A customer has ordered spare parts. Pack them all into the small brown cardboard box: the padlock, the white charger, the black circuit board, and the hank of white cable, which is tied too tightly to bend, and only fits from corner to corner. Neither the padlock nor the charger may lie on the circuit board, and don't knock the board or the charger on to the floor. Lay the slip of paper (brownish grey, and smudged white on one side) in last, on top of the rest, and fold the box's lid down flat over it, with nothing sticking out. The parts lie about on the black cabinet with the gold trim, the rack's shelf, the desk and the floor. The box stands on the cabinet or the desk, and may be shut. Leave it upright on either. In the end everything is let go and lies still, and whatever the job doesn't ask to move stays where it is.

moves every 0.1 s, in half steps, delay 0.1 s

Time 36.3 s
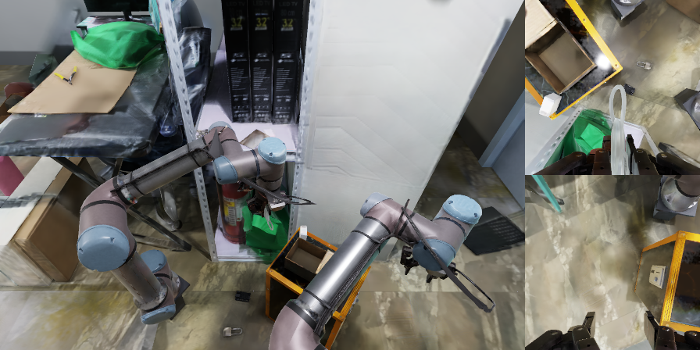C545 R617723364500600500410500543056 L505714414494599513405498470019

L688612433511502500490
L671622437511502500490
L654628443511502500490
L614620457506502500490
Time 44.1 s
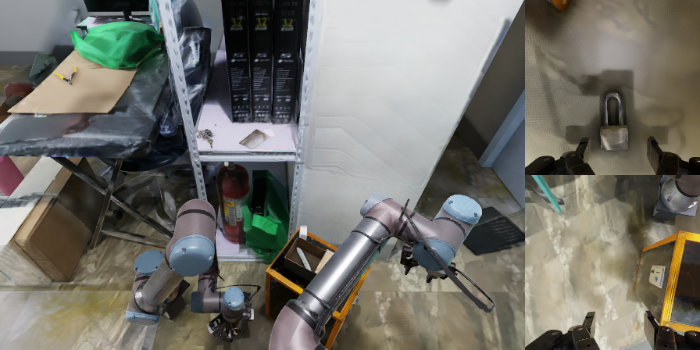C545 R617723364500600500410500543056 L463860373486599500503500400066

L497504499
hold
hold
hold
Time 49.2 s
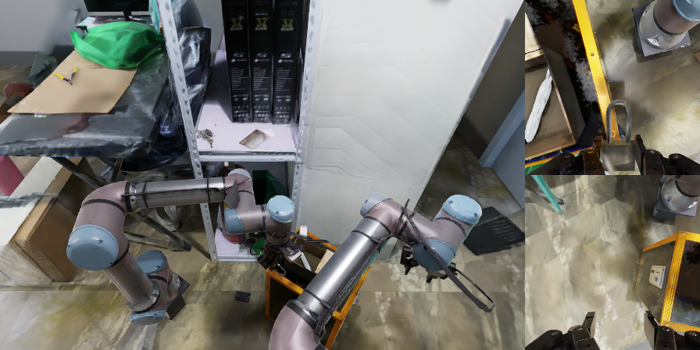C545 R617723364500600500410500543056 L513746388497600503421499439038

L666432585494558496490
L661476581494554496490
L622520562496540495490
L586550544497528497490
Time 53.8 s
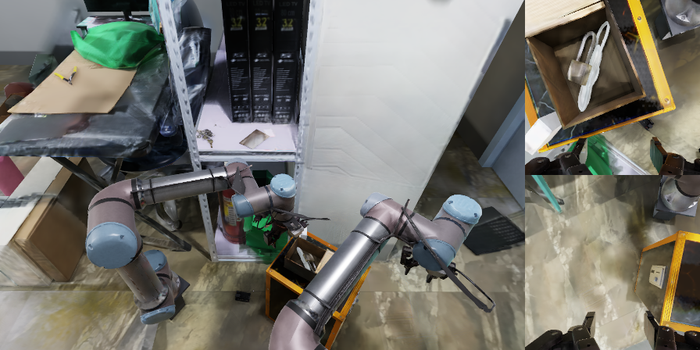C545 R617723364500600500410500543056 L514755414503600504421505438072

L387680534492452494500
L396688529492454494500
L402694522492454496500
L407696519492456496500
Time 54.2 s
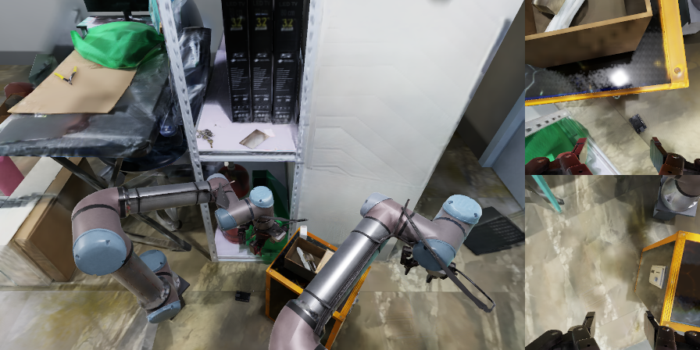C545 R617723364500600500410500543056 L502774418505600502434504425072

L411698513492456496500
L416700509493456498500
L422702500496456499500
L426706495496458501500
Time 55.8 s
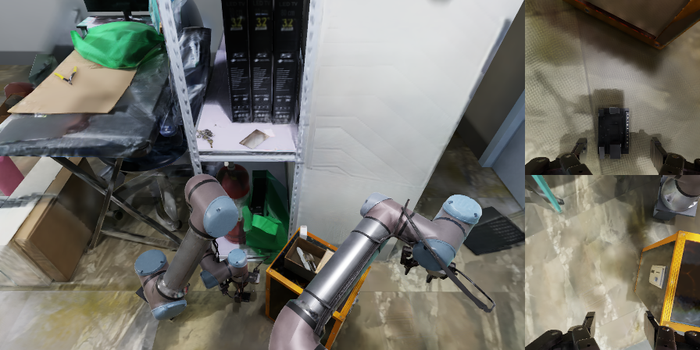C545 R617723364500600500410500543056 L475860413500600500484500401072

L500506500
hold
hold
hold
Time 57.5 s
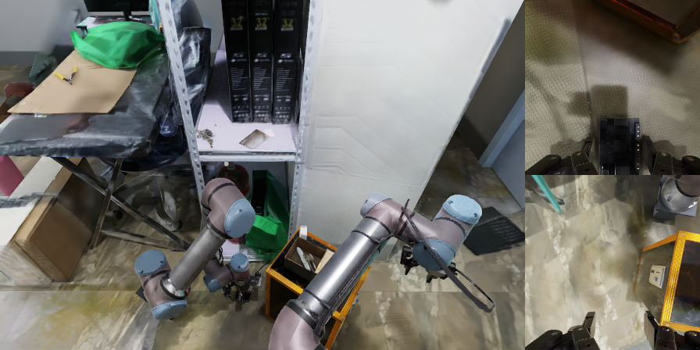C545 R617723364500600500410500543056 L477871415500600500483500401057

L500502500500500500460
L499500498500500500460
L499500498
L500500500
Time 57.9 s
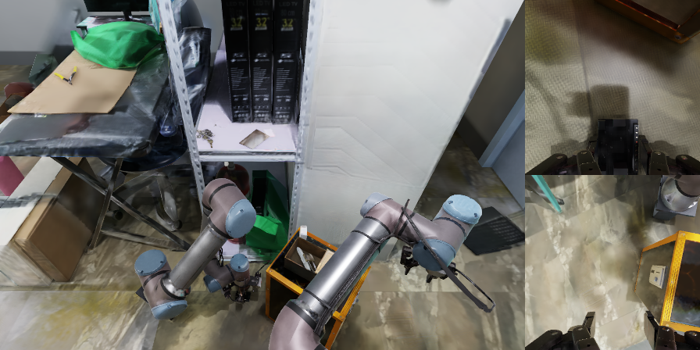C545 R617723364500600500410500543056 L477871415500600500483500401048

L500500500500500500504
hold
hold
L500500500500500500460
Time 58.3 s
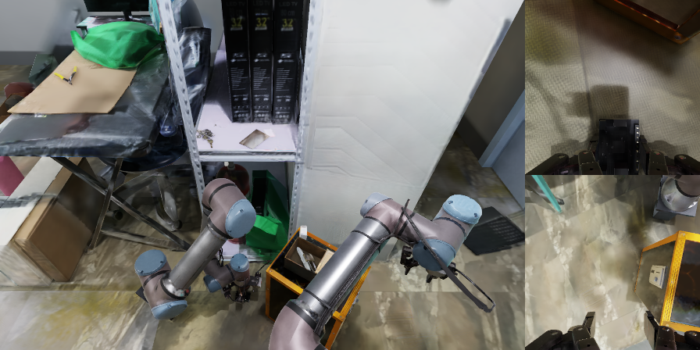C545 R617723364500600500410500543056 L477871415500600500483500401047

L500500500500500500460
L500498500500500500460
L500498500500500500460
L500500500500500500460
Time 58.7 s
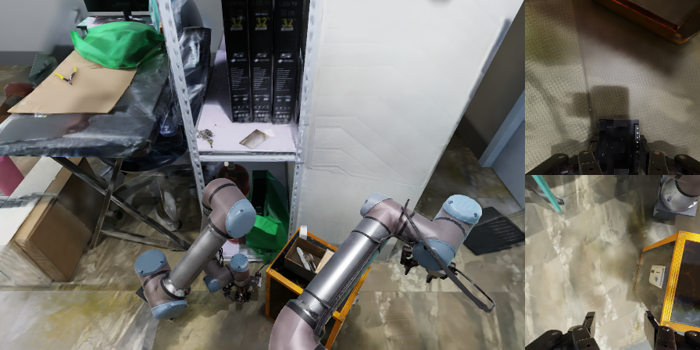C545 R617723364500600500410500543056 L477871415501600500483500401047

L500500500500500500460
L500500500500500500460
hold
L500482500
L500464500
L501426502
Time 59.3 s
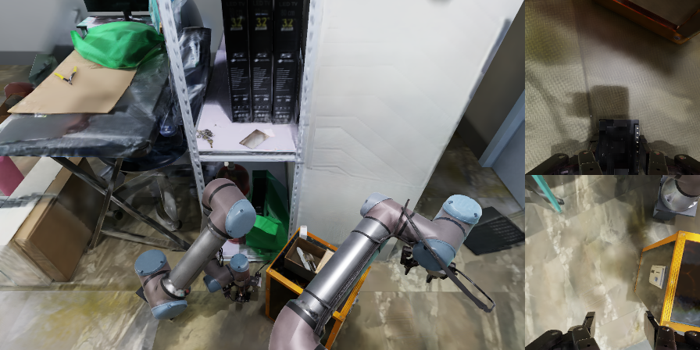C545 R617723364500600500410500543056 L477870415500600500483500401047

L501394502
L509354507499508498490
L517324513499516498490
L526302518499526496490
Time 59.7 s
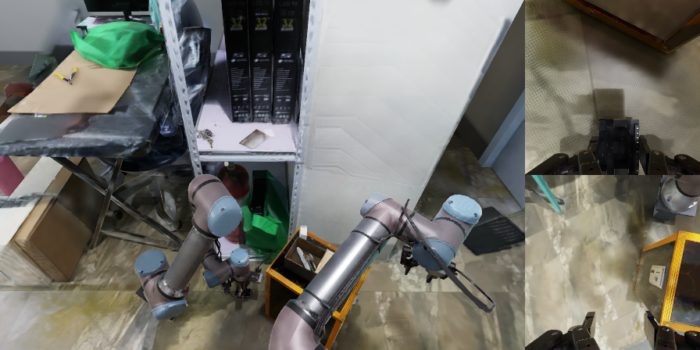C545 R617723364500600500410500543056 L478859415501600500483500402047

L532288523499532496490
L537280525498536494490
L539274524498540494490
L542272521499542496490
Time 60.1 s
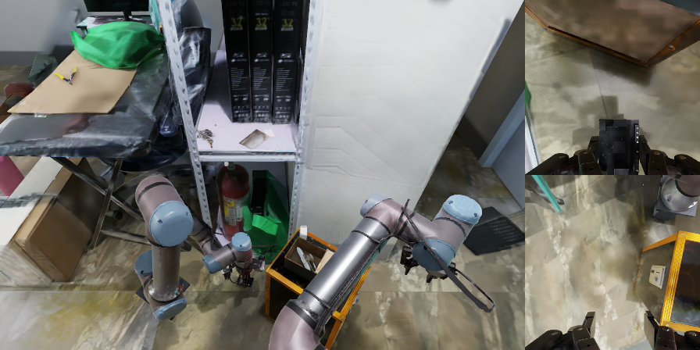C545 R617723364500600500410500543056 L483832419502600499469500405047

L544270516499542496490
L548270510499544498490
L551272505501544497490
L557272499502546499490
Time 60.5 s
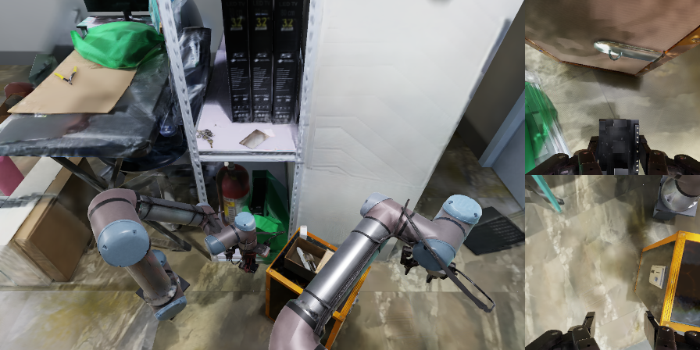C545 R617723364500600500410500543056 L488808421503600498455500411047

L561274493502546499490
L567278486503548501490
L574280480503548501490
L584286472503548501490
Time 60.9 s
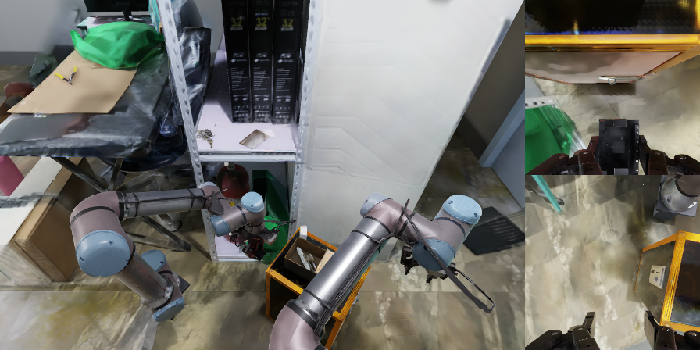C545 R617723364500600500410500543056 L497778420503600498436500423047

L593292464503550501490
L612310451503550501490
L627324440503552501490
L648356426503554501490
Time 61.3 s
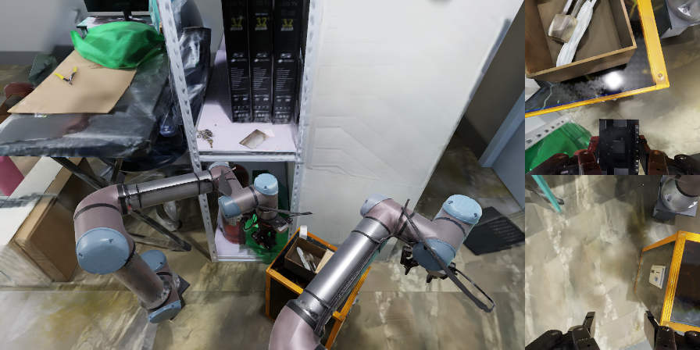C545 R617723364500600500410500543056 L509754416502600498422501438047

L664384413503554503490
L671430409503552503490
L671468407503548503490
L638508423503538503490
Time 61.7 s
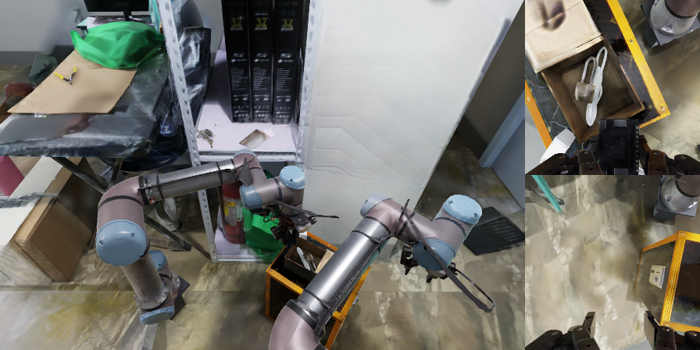C545 R617723364500600500410500543056 L526742407501600499411501454047

L606536439501528504490
L566538459501518502490
L538530476501510502490
L519518487
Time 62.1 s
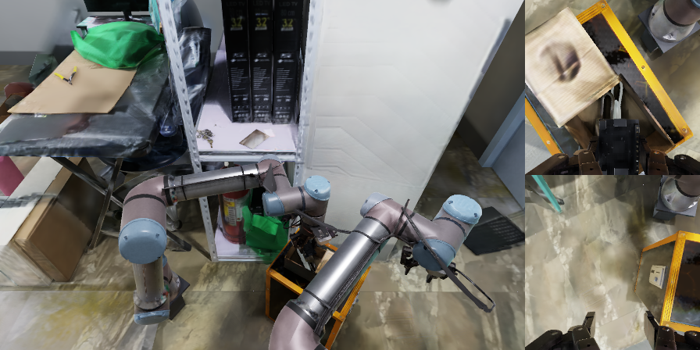C545 R617723364500600500410500543056 L540744400500600500406500466047

L509508495
L504502499
hold
hold
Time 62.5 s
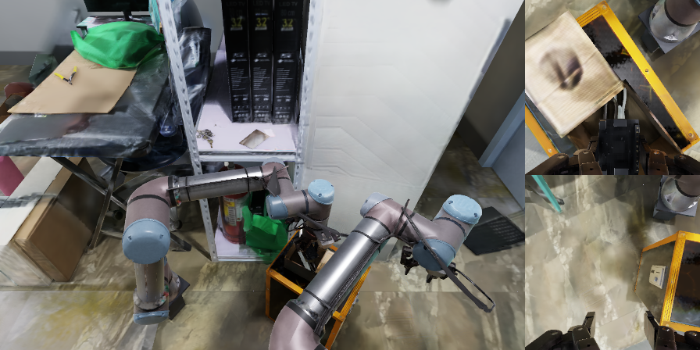C545 R617723364500600500410500543056 L542746399499600500405499467047

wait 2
L498520501
L497542503500502500490
L501558502
L502566499
L508562497
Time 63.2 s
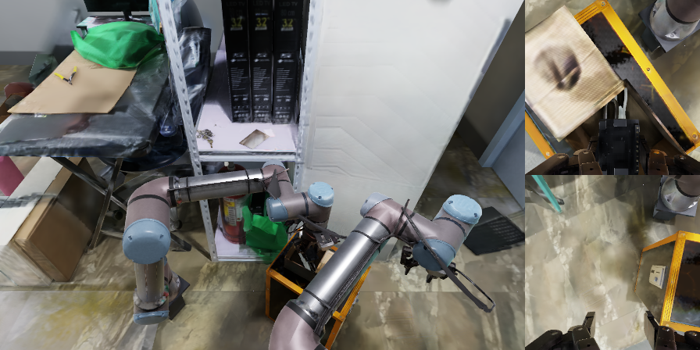C545 R617723364500600500410500543056 L542749399499600500405500468047

L513556495
L513548493
L513540495
L508528497
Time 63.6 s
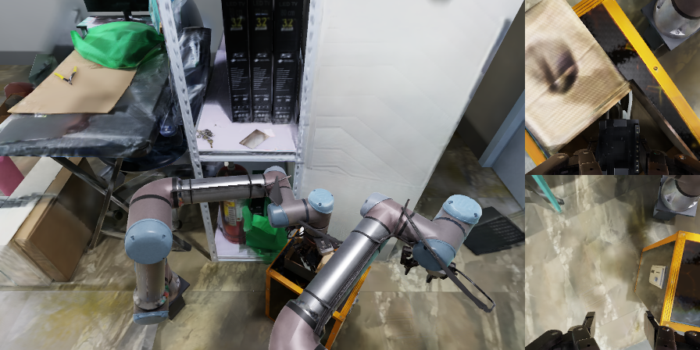C545 R617723364500600500410500543056 L544756398500600500405500469047

L506518498
L502512499500500500514
L501508497500500500506
L499504498500500500506
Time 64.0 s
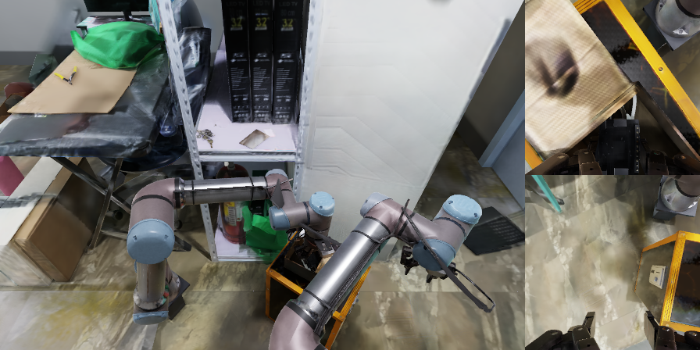C545 R617723364500600500410500543056 L544758398500600500405500469047

L499504498500500500506
L499502498500500500506
hold
hold
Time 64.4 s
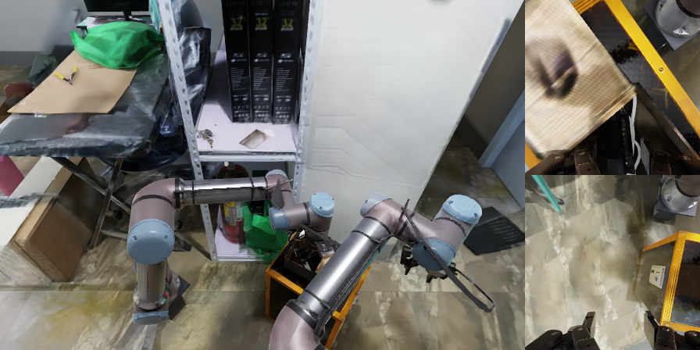C545 R617723364500600500410500543056 L544759398500600500405500469052

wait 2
L498474501
L498448501
L479404512501506497500
L459370521503510497500
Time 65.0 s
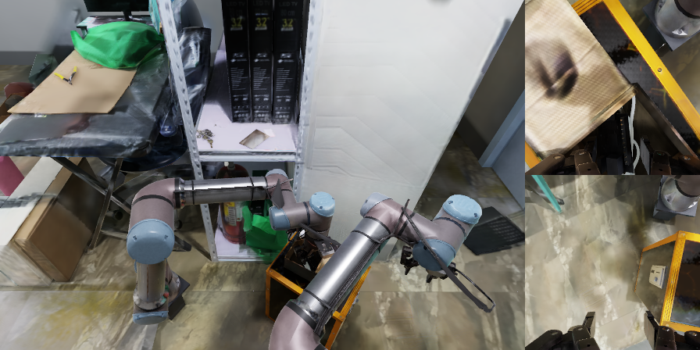C545 R617723364500600500410500543056 L544757398499600500405499469052

R470504528498494501500 L418366544504522494536
R437508556499490503500 L381374564508532493535
R398514590499484503500 L350396579511540490535
R371520614499480503500 L328418589513546489535
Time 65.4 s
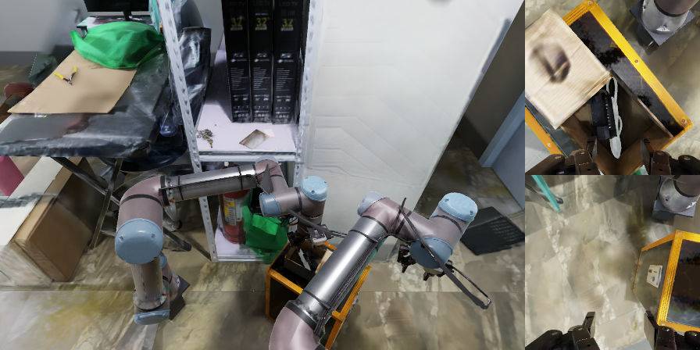C545 R612723368500600500408500540056 L534740403502600502402503478062

R351522630499476503500 L317436593515550488526
R340526636499476503500 L309448596517552488512
R334526640499474503500 L307456597519552487500
R332528641499474503500 L305462595519552487500
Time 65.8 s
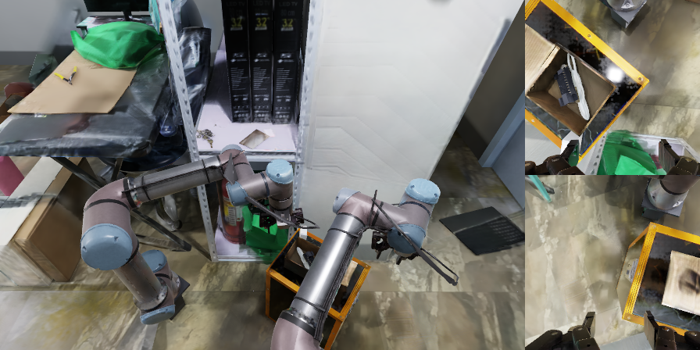C545 R595726384499600499405499531056 L512732415508599507400508499088

R329530640498474501500 L304466594521552486500
R327530641500474500500 L302468592523552487500
R327534639500474500500 L301470590528552488500
R326538637502476499500 L300472589530552489500
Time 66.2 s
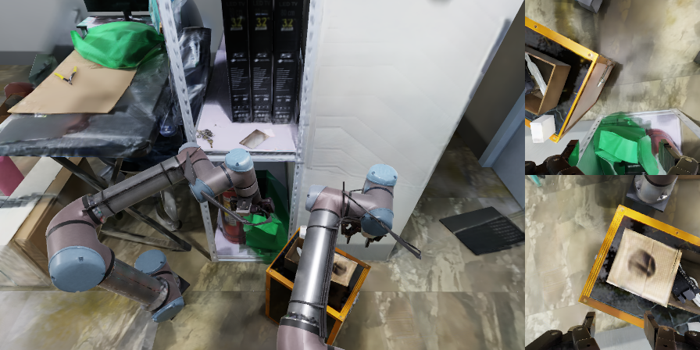C545 R577729399499600499402499522056 L491729425515598512403513519088

R325546635502476499500 L300476587535550492500
R325552633502476499500 L300478582540550494500
R338566622501478497500 L306480580547548500500
R351578611501480497500 L311482576553546505500
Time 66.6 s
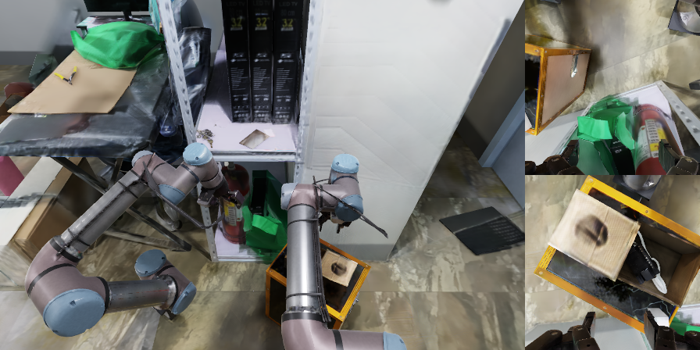C545 R556734415499600499401499512056 L467725437523595522410513541088

R387586583501484497500 L361486556543534506500
R421588558501490497500 L407492536532522506500
R453568534502494499500 L446496521521514505500
R474546518 L472498510512508504500
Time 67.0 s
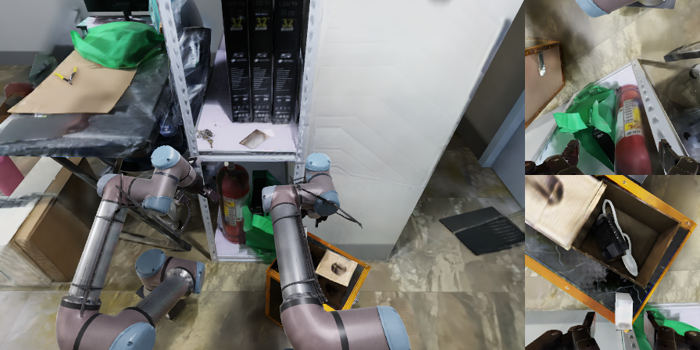C545 R542743426500600500400500505056 L449723444526590534417503555088

R486528509 L487498505505504502500
R493514505 L494500502
R497508503
R499504503
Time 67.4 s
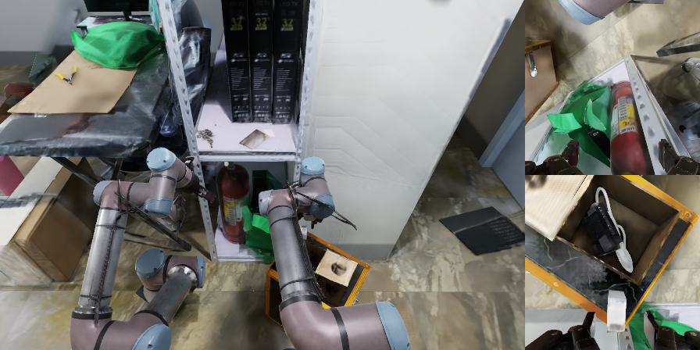C545 R539748428500600500400500504056 L446723445526590536418500557088

hold
hold
hold
hold
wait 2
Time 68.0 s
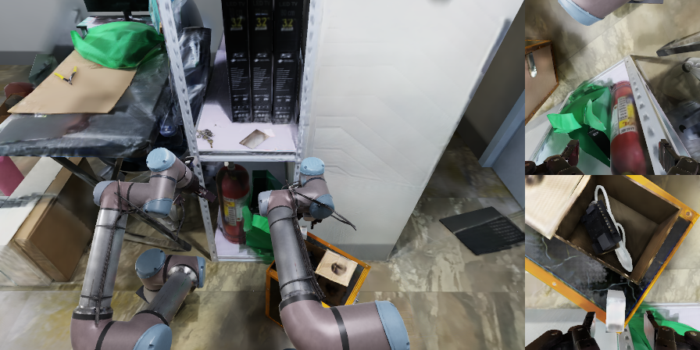C545 R539748428500600500400500504056 L446723445526590536418500558088

hold
hold
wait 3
R501520497500502500486
R502540495500504500486
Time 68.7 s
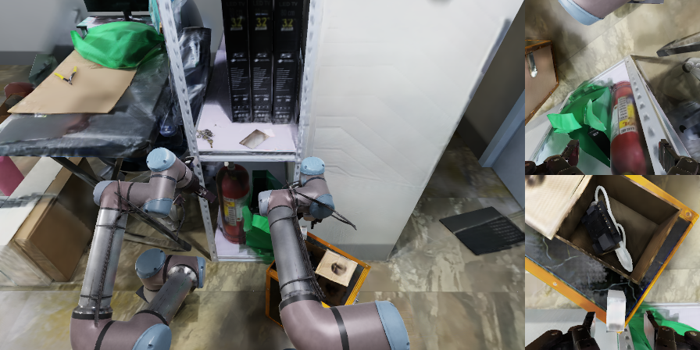C545 R539748428500600500400500504056 L446723445526590536418500557088

R504548494500506500486
R504552492500506500490
R504542494500506500500
R502532495
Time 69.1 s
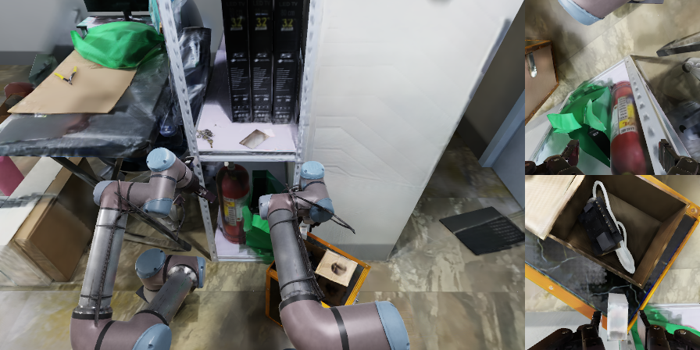C545 R540754427500600500400500506042 L446723445526590536418500558088

R503522497
R501514497
R501508497500502500460
R499504498500502500460
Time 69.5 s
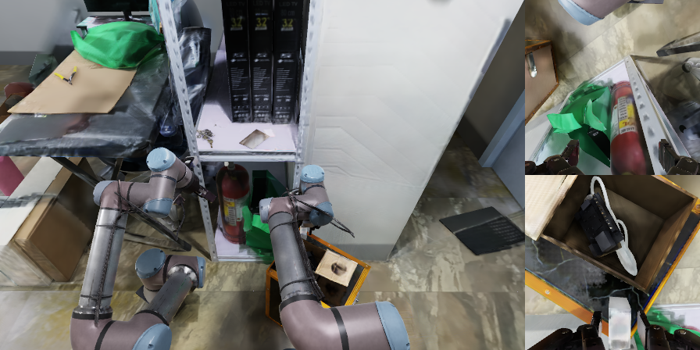C545 R540756427500600500400500507042 L446723445526590536418500558088

R499502498500502500460
hold
R500500500500500500469
R500500500500500500476
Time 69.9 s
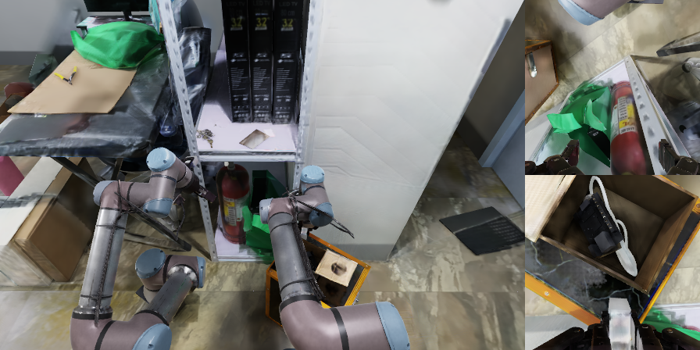C545 R540756427500600500400500508024 L446723445526590536418500558088

R500500500500498500476
R500500500500498500476
R500484500
R500468500
R501436497502496499490
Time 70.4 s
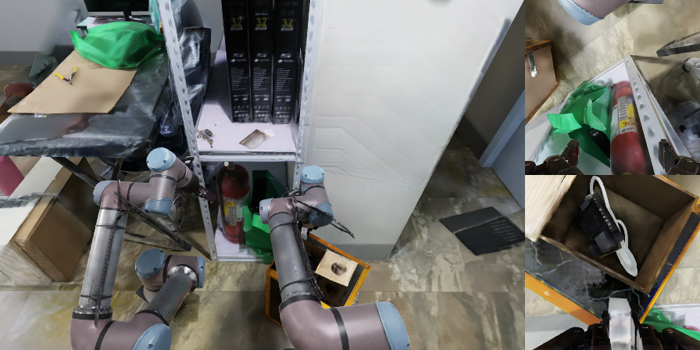C545 R540756427500600500400500507024 L446723445526590536418500558088

R505406496504494499490
R503376471505482496490
R501352449507470495490
R487364405503458497490
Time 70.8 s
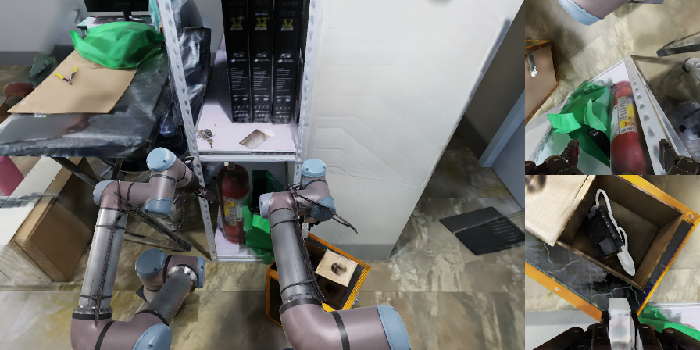C545 R540746426500600501400500504024 L446723445526590536418500558088

R474382369501450497490
R465428349498448501490
R459468338496448501490
R464508364494458502490
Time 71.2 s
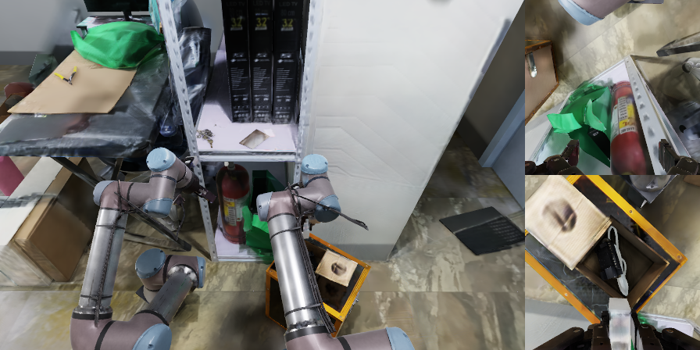C545 R538732412501600502401501485024 L446723445526590536418500558088

R472534391496466501490
R481534430496478501490
R490526459498488501490
R494516479498494501490
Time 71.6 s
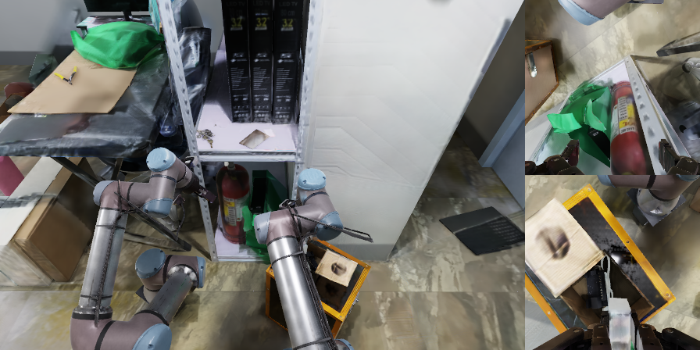C545 R534734398500600500405500470024 L446723445526590536418500558088

R497508491
R499504496
hold
hold
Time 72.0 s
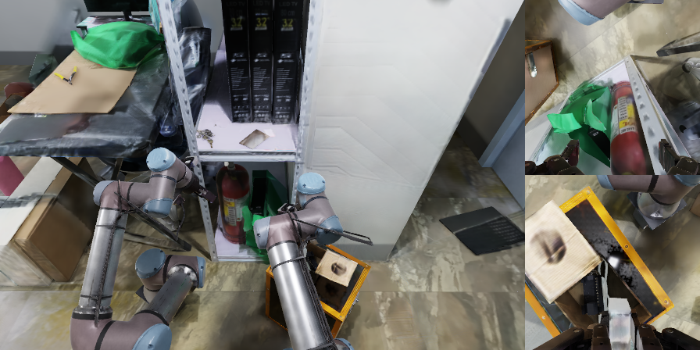C545 R534736396500600500405500468024 L446723445526590536418500558088

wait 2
R497524503500494500490
R495550504500488500490
R494572502500484500490
R496586501500484500490
R497588499500484500490
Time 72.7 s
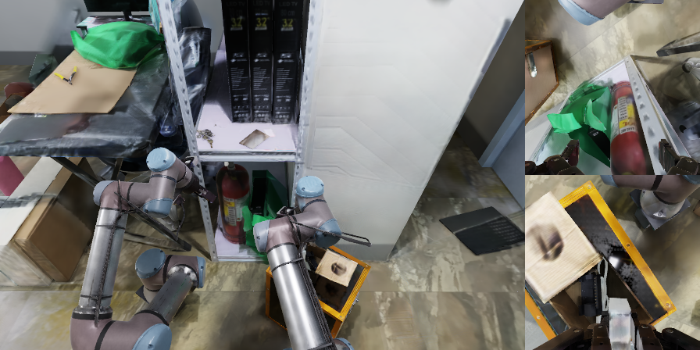C545 R533742396500600500407500464024 L446723445526590536418500558088

R499584498500486500490
R502570499500490500490
R504558501
R507542502
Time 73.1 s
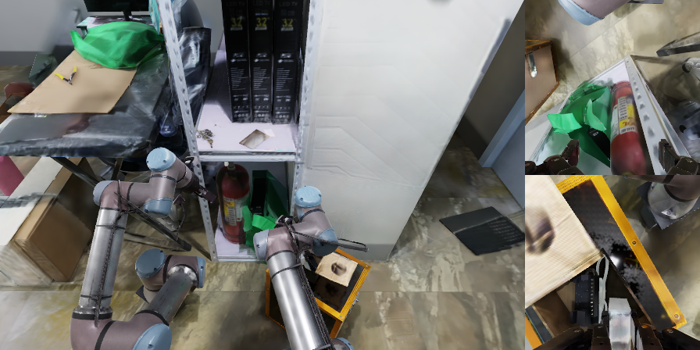C545 R533750396500600500409500459024 L446723445526590536418500558088

R509528501
R509518501
R506510500
R504506501500500500514
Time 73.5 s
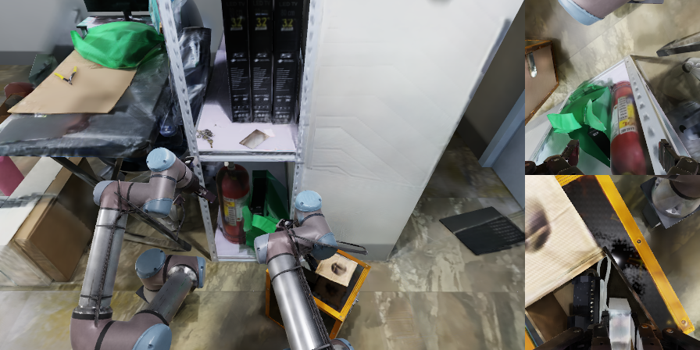C545 R534754396500600500409500458024 L446723445526590536418500558088

R504504499500502500505
R502502499500502500505
R502502499500502500505
hold
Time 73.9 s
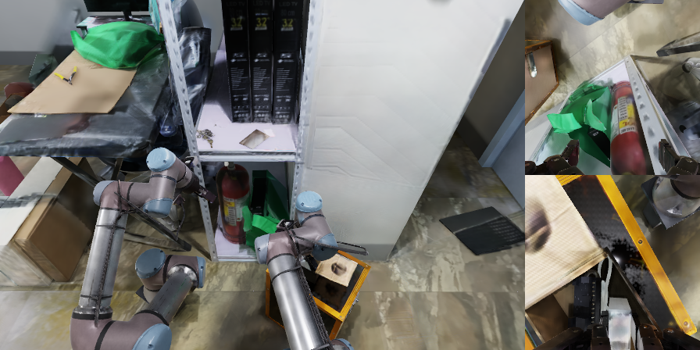C545 R534755396500600500409500459032 L446723445526590536418500558088

hold
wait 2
R503474501
R503450501
R496406518500504500500
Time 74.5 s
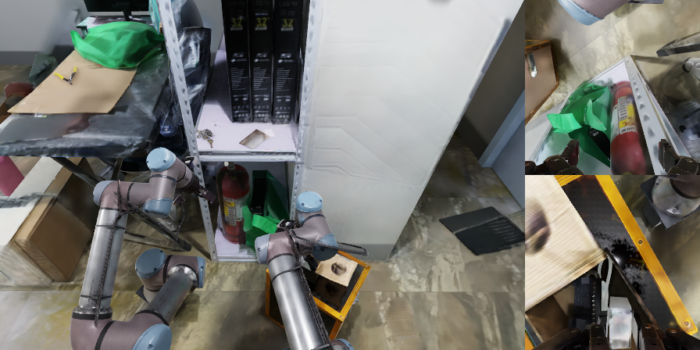C545 R534754396500600500409500459029 L446723445526590536418500558088

R488370536503510501500
R472348563503518503540
R456336584505526507540
R443334601505530509540
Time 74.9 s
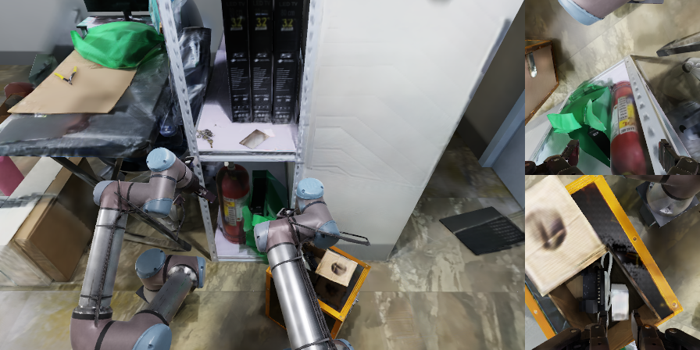C545 R533741400499600501407500463029 L446723445526590536418500558088

R434336613505534509540
R429338621508538510540
R424342627508540510530
R423344630510542509517
